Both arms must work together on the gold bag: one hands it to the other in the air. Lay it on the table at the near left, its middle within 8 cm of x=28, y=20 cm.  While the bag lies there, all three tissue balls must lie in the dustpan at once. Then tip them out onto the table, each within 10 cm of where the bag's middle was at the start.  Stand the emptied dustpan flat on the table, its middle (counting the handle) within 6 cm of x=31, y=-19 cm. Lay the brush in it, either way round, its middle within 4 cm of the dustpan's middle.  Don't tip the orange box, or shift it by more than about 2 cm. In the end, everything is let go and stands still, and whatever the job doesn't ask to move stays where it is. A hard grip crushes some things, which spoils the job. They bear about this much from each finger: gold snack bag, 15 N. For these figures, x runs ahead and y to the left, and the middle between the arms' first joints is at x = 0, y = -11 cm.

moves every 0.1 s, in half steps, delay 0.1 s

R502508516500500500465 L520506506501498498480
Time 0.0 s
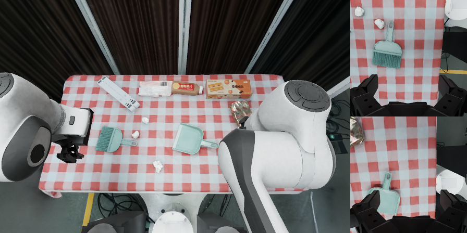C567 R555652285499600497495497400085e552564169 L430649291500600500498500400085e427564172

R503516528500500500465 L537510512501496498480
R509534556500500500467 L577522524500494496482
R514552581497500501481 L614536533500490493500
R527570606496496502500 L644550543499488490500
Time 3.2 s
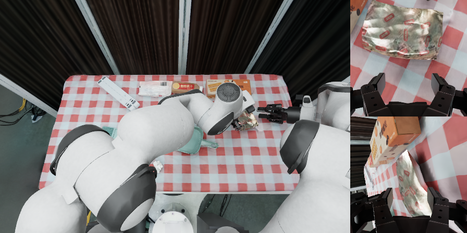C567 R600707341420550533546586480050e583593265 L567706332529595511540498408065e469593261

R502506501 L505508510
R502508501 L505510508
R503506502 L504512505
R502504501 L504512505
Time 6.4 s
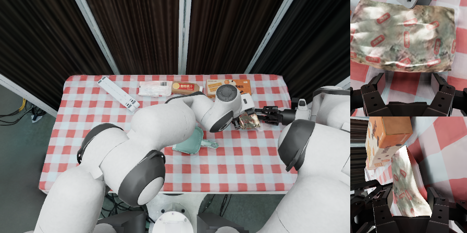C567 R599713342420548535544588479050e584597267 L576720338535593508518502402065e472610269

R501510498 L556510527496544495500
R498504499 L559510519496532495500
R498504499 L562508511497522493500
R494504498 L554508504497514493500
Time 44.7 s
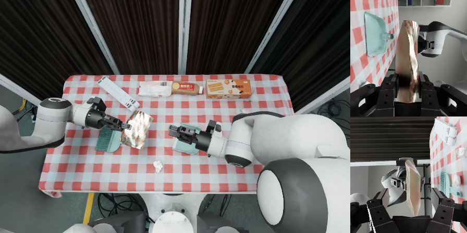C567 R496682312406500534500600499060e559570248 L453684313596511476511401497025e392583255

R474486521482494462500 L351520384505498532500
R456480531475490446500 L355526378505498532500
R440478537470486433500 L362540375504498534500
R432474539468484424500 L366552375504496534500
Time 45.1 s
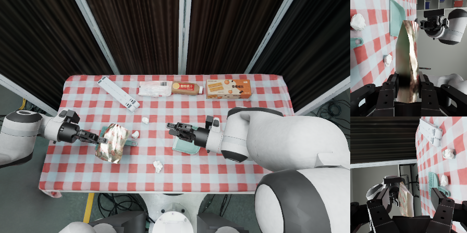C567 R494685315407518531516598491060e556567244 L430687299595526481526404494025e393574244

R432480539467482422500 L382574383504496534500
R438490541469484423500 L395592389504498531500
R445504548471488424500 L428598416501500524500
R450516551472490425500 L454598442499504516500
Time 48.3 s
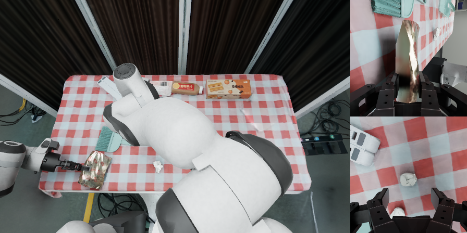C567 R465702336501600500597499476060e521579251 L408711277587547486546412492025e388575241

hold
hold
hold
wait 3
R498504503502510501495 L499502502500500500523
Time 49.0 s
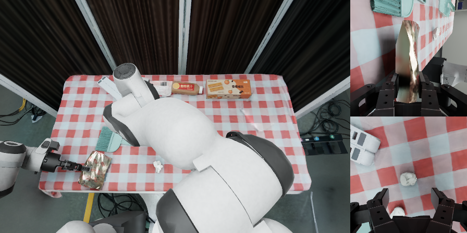C567 R465702336501600500597499476060e522579251 L409711277587547486546412492025e388575241

R499506502500520500495 L500502500500500500523
R499510502500538500500 L500510500500500500521
R499514502500552500500 L500516500500500500508
R500518504500564500500 L483516504
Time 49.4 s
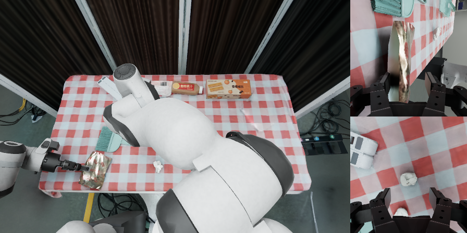C567 R465702336500600500594500465055e521579251 L408711277587547486547412492048e388575241

R498522506500572500500 L465514506
R497526508499576502500 L446512510
R495530508499578502500 L429512511
R493532510499578502500 L420508513
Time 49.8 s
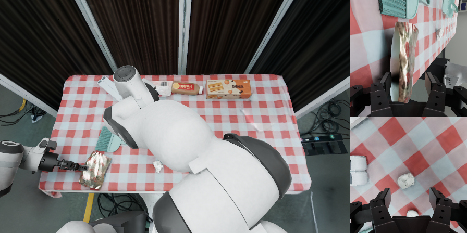C567 R466703336501600501576499435055e520579250 L405711278586549487549413492048e387576240

R492534512499578502500 L418504513498502492500
R491536513499578502500 L426468512497502491500
R493536515499580502500 L435430508497502491500
R492534516501578503500 L446402506495500492500
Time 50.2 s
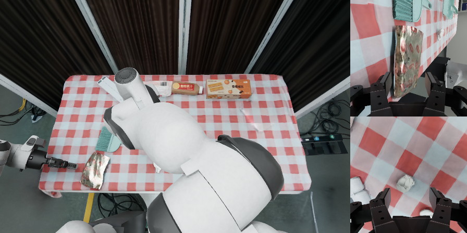C567 R466706335502600500544500410055e518580250 L394708280586549487548413491048e386576240

R492532516501578503500 L453384503
R490544515501566503500 L462396499
R490556515499554502500 L470412495
R491566513499534502500 L479448491
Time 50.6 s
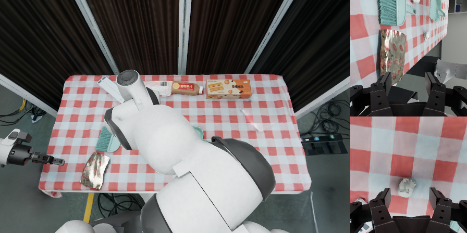C567 R466709336501600500512500401055e515582249 L389694282587547487546412492048e388573237

R490572515500518500500 L488476490
R492556516500510500500 L490496489
R489538517500506500500 L493504488
R486522517 L493504488496502495500
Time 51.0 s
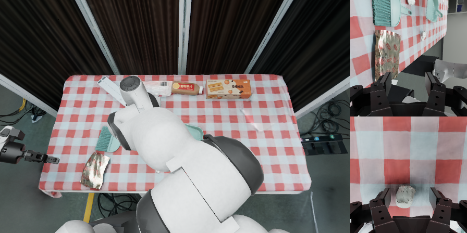C567 R467717335502600500499500400055e513585251 L387687283586549487548413491048e392570234

R484512518 L493504488496502495500
R483508520 L494506491
R485510519 L493506496
R489512517499504502465 L494506501
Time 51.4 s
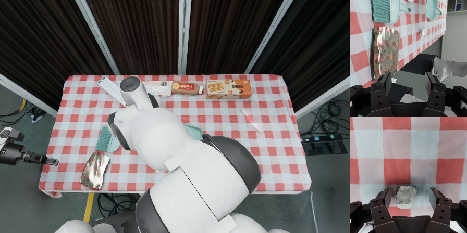C567 R466717336501600500498500400055e512586252 L387687281587548486547412492048e392570234

R493514510498502499465 L495504504
R498512503498500499467 L496502507
R500506500498500499482 L497500505
R505478496497500501494
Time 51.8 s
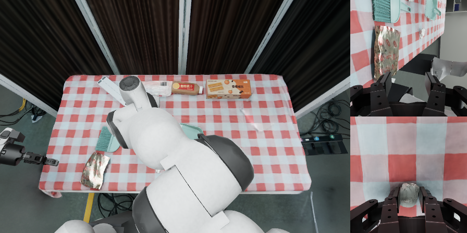C567 R465719338501600501497501400026e510588253 L386688281587547486546411493048e390571235

R510456492497500501494
R531426477500484500494
R553396463499470502490
R581390441500448500490
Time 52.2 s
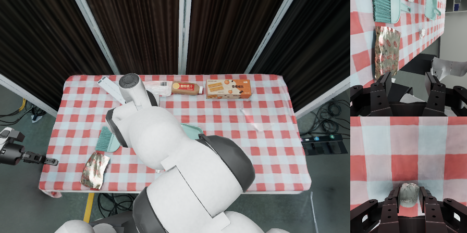C567 R465716339501600500499500400027e512587252 L386688281587546486546411493048e390571235

R609394420498432499490
R630414403498422499490
R639434395498418499490
R640454390500416500490
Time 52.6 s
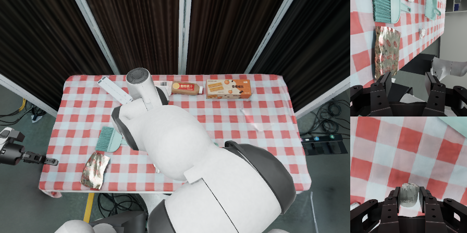C567 R477704333501600500531499405027e520576245 L386688281587546486546411493048e390571235

R633466391502416501490
R627478392503416502490
R623486394505414503490
R621496397505414503490
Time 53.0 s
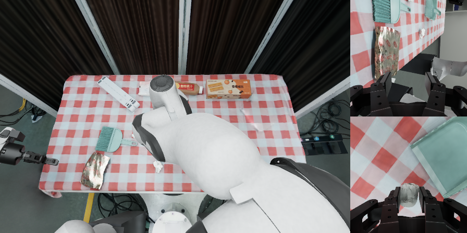C567 R496701322502600498566497425027e532567238 L386688281587546486546411492048e390571235

R620502399505414503490
R606518406506424502490
R592532417506434502490
R558546435506454502490
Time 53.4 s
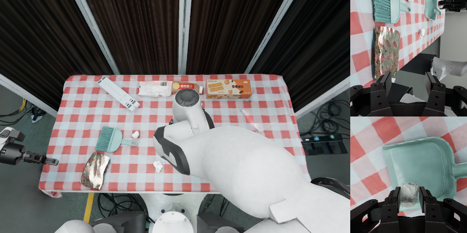C567 R513705312500600498590499455027e540563233 L386688281587546486546411492048e390571235

R532556454504472500490
R511556469504484500490
R500560481504488500490
R497546486503492502490
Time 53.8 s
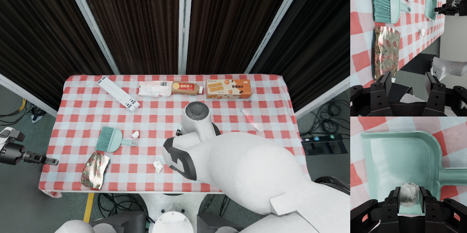C567 R519712306501600499594499467027e540563234 L386688281587546486546411492048e390571235

R499530487503492502490
R500514488503494502490
R500500493503494502490
R500496493503494502490
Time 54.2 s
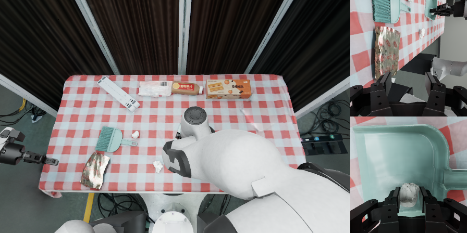C567 R519717306502600499595498468027e538566238 L386688281587546486546411492048e390571235

R500496493503494502490
R501496491503494502490
R502496489
R503496488
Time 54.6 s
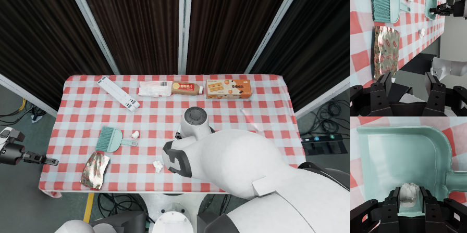C567 R518717306501600501595500470027e538566238 L386688281587547485546412492048e390571235

R502494489
R503492492
R500492496
R501492498
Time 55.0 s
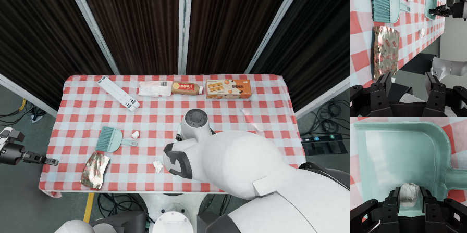C567 R519718305500600501596500470027e538565238 L386687281587547486546412492048e390571235

R500494500
hold
hold
hold
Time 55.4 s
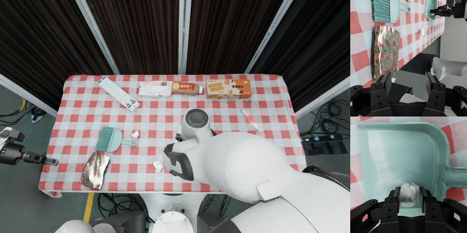C567 R518717305500600501596500471027e539565237 L386688281587547486546412492048e390571235

hold
R503502499498502499514
R502502501498502499513
R502482501498502499513
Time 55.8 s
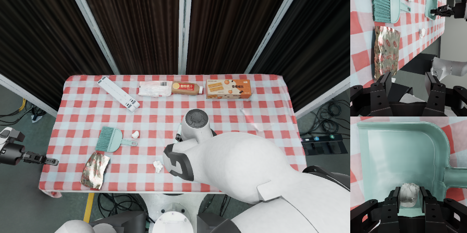C567 R518717305500600501596500471031e539565237 L386688281587547486546412492048e390571235

R500462500
R478428505497508501516
R457398511499512502516
R413394520500518500514
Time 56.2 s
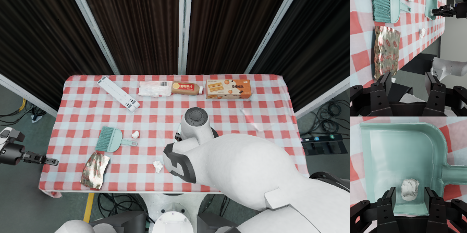C567 R518713305501600500595500470047e540563234 L386688281587547486546412492048e390571235

R376400527500520500500
R343424529500522500500
R329448532497522501500
R327474536496522500500
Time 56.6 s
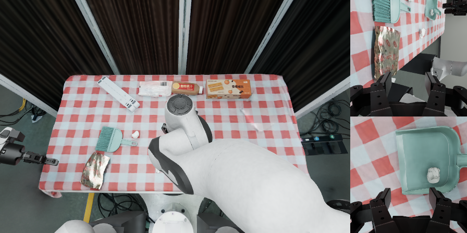C567 R502697308500600502592501461055e542560226 L386688281587547486546412492048e390571235

R328492541497522498500
R326514547495524497500
R323528552495524497500
R334548550495522497500
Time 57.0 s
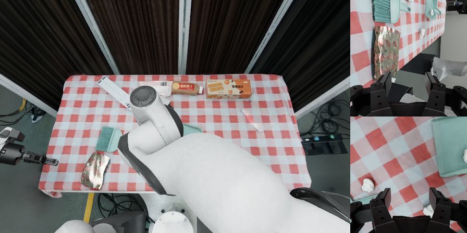C567 R478690311499600503587502450055e535563229 L386688281587547486546412492048e390571235

R345562548495520497500
R385572538495516497500
R419576529495512497500
R452558519497508498500
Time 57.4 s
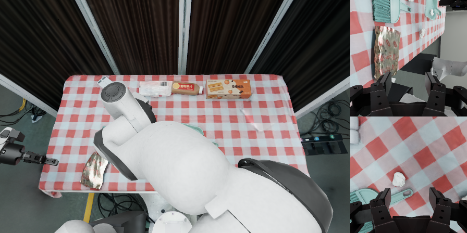C567 R459696316499600502582501443055e525570238 L386688281587547486546412492048e390571235

R470538514497506498500
R475520510
R476510508
R477508506
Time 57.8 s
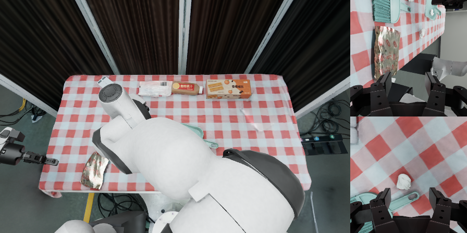C567 R457701317500600500581500441055e521573242 L386688281587547486546412492048e390571235

R479510503
R482512502
R484514499
R490512501
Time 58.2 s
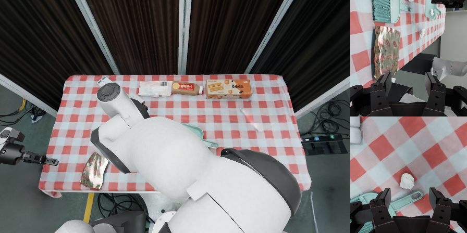C567 R455701318500600501580500440055e520574242 L386688281587547486546412492048e390571235

R496506500
hold
R504496500
R504494500
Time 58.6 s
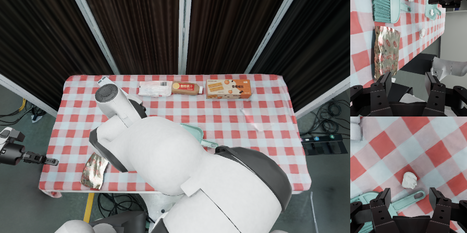C567 R454703318501600500580499440055e519576244 L386688281587547486546412492048e390571235

R504494500
R504494498
R502496497
R500496496
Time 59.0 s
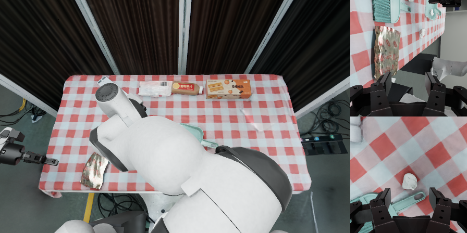C567 R454703319501600500580499440055e519576244 L386688281587547486546412492048e390571235

R500496496
R500496496
R500496496
R500496496
R502518497
R502540497
R504568498
R502594501
R498600506
R496598507
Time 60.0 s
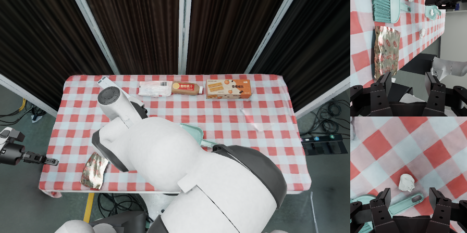C567 R455707317502600499580498440055e518577244 L386688281587547486546412492048e390571235

R495572508
R492544512
R491522513
R489512514
